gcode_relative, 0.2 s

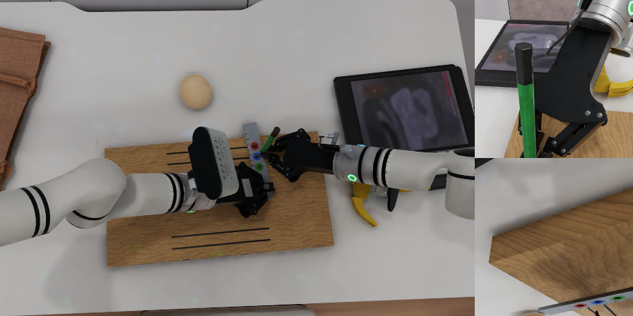R 371 -77 60, 28 79 -55, -94 35 2, 10. L 309 -74 51, 15 -75 -64, -98 -20 0, 4. Camera 150 13 853, 26 -4 -97, -3 -100 4

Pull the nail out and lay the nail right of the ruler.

T1 G91 G1 X8.1 Y-19.9 Z5.2 A-0.3 B-0.2 C-0.1 S0.0
T2 G91 G1 X0.0 Y0.0 Z0.0 A0.0 B0.0 C0.0 S0.0
